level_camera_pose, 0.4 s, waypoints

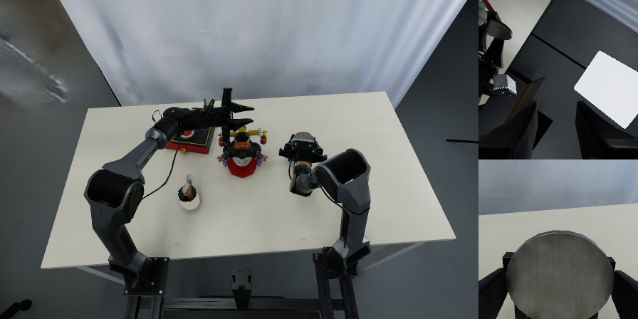R 225 823 578, 19 30 93, 98 -2 -19, 81. L 20 624 543, 91 27 32, 6 -84 54, 28. Camera 934, -1 85 53, 100 1 0
R556706394519530593598498481081 L505656386591527532506416554028

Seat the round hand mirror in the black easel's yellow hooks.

R556709393518531593598497482069 L505656386591527532506416554029
